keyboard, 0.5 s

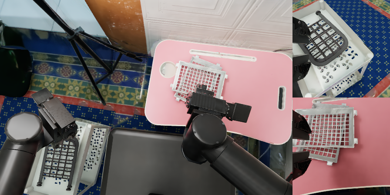R 129 747 132, 8 96 27, -26 28 -92, 24. L -377 735 -27, -37 87 -31, 65 49 58, 21. Camera 867, -8 98 18, 100 8 0

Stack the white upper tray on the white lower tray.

esc
